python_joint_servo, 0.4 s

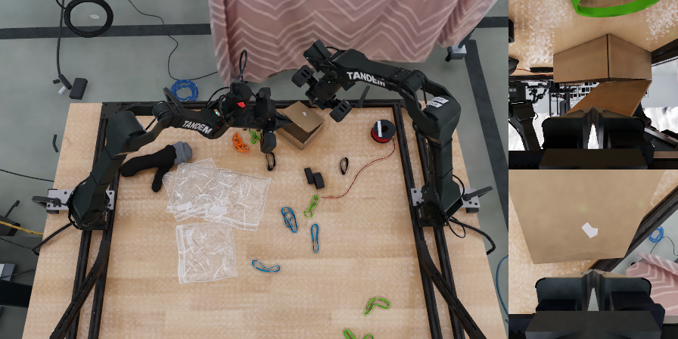R joints -50 122 91 -44 -2 81, 348 -158 54, 16 20 -97, 64 73 26, 0. L joints 34 133 78 35 28 12, 268 -79 81, 8 -94 -32, 100 7 3, 0. Camera -276 23 1043, 38 0 -92, -1 -100 0
right.servo_j([-0.865, 2.123, 1.584, -0.774, -0.043, 1.416])
right.gripper.move(0.000)
left.servo_j([0.602, 2.327, 1.364, 0.603, 0.481, 0.209])
left.gripper.move(0.000)

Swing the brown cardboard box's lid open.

right.servo_j([-0.872, 2.110, 1.600, -0.801, -0.048, 1.405])
left.servo_j([0.607, 2.314, 1.425, 0.529, 0.488, 0.214])
